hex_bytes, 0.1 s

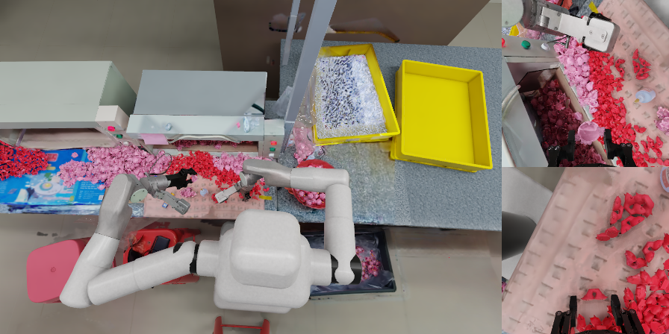R -37 1244 275, -18 98 -10, -49 0 87, 44. L -239 1030 299, 57 74 36, -46 65 -61, 37. Camera 1277, 0 95 32, 100 -1 0

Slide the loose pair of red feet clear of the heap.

7D98088268067FD7E65D9800800800800800800C5F
